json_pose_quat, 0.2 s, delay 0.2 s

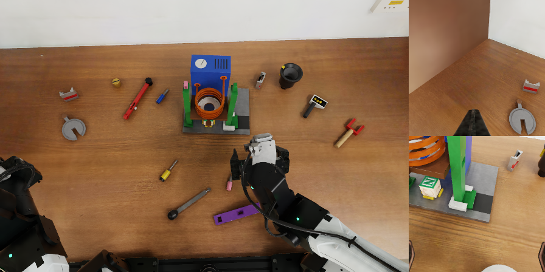R 285 -109 142, 86 7 -51, 13 -99 8, 94. L 241 450 259, 73 61 -30, 65 -76 0, 2. Camera 70 30 787, 37 -2 -93, -3 -100 1
{"right": {"position": [0.285, -0.109, 0.142], "rotation": [0.003, 0.864, 0.075, 0.497], "gripper": 0.094}, "left": {"position": [0.241, 0.450, 0.259], "rotation": [0.202, -0.757, -0.278, -0.555], "gripper": 0.002}}

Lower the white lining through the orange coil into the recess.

{"right": {"position": [0.246, -0.142, 0.120], "rotation": [-0.034, 0.900, 0.113, 0.421]}, "left": {"gripper": 0.003}}
